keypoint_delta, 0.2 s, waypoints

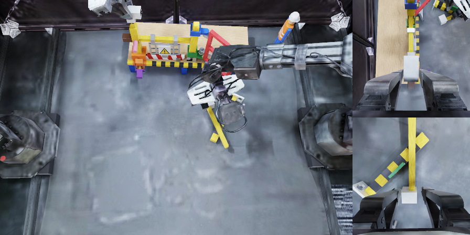R 112 728 276, 5 99 -14, -94 0 -33, 33. L -113 520 447, 49 87 -3, -5 0 -100, 21. Camera 787, 0 95 31, 100 0 0

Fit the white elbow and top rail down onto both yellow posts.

R500503500496499498505499500 L500500500501500522499500479
